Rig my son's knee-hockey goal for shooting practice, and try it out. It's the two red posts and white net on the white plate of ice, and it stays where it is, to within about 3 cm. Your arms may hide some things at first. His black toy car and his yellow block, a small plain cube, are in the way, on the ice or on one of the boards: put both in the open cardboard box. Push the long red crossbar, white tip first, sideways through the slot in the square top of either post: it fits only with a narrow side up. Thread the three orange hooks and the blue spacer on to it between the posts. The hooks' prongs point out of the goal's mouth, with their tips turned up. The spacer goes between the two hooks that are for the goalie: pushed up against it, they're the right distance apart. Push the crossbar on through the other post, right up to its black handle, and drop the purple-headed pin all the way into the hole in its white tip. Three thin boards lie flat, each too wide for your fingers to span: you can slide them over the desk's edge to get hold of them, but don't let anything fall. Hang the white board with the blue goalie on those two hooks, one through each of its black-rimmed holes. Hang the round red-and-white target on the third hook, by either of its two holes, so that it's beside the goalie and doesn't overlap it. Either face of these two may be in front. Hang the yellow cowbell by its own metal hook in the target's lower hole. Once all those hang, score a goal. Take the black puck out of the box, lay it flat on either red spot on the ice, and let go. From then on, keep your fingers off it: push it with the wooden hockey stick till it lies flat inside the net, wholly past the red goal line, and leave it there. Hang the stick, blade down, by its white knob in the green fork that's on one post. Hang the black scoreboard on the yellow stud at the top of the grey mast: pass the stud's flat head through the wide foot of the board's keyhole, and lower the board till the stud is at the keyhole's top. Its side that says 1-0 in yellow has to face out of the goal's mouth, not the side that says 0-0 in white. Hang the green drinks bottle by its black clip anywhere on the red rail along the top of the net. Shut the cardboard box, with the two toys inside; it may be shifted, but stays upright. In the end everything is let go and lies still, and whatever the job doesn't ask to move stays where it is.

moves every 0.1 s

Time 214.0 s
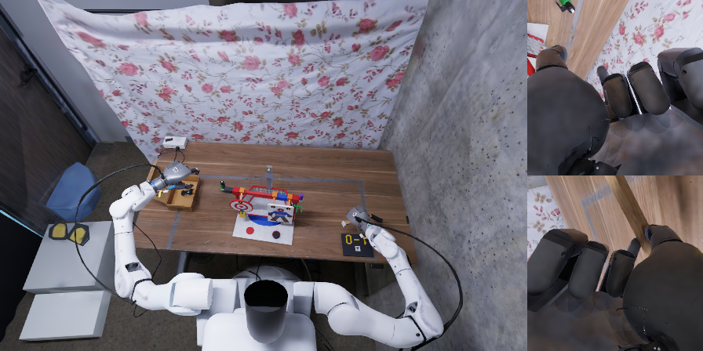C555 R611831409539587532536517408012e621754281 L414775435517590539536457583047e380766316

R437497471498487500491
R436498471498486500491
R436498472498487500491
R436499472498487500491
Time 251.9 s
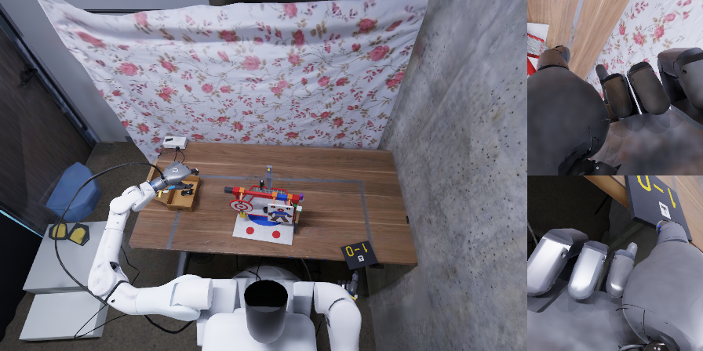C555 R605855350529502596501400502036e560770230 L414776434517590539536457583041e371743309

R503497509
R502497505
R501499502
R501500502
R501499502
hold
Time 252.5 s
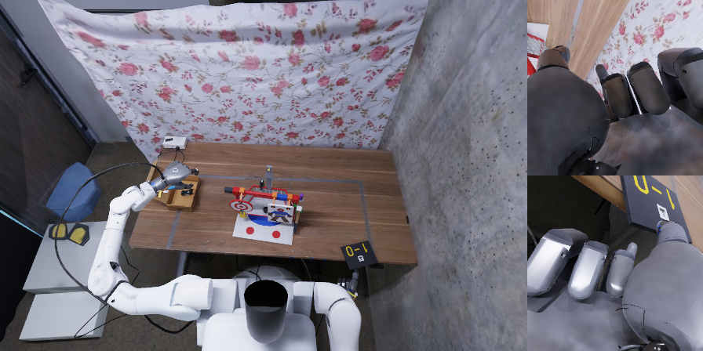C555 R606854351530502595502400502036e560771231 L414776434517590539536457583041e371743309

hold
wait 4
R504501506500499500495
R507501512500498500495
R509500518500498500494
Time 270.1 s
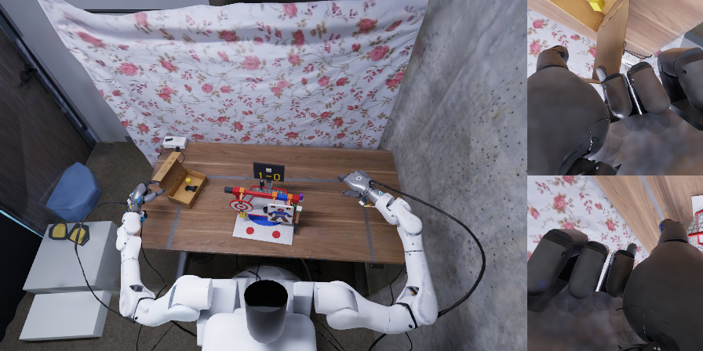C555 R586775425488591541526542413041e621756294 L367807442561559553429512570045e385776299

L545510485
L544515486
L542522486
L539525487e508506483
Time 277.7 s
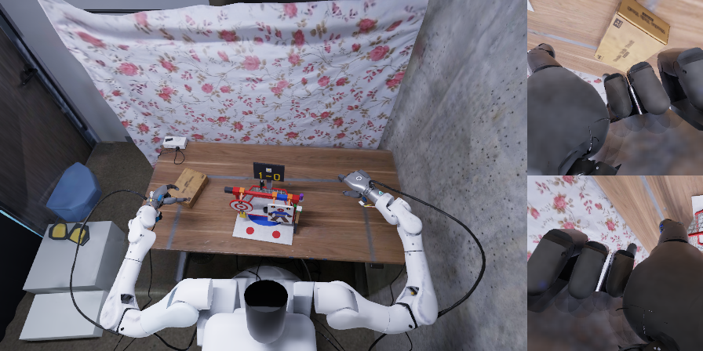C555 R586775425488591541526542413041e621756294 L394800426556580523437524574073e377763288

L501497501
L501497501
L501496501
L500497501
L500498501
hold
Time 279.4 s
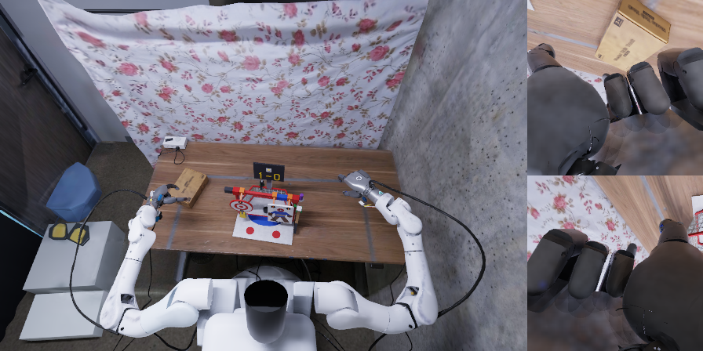C555 R586775425488591541526542413041e621756294 L395799426556580523437523574073e377763288

done
